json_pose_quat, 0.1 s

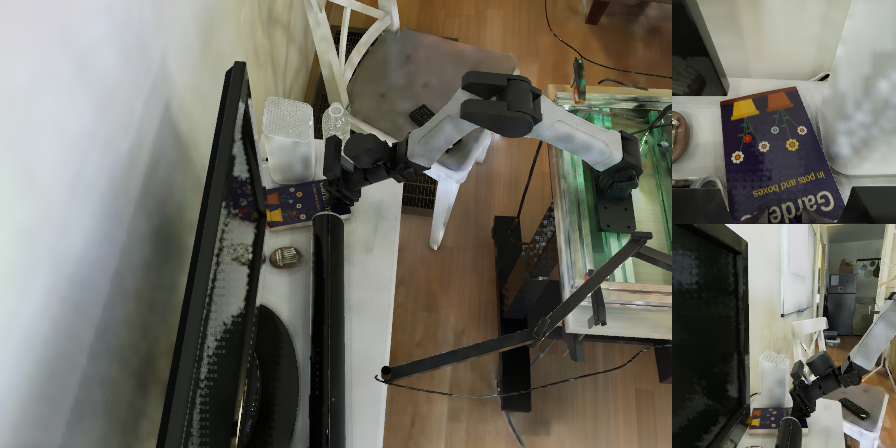R 581 -22 39, 79 0 -61, 1 -100 1, 29. Camera 507 704 1321, 4 -46 -89, -100 -7 -1
{"arm": {"position": [0.581, -0.022, 0.039], "rotation": [0.002, 0.897, 0.008, 0.442], "gripper": 0.029}}

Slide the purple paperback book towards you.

{"arm": {"position": [0.552, -0.023, 0.018], "rotation": [0.000, 0.904, 0.008, 0.428]}}
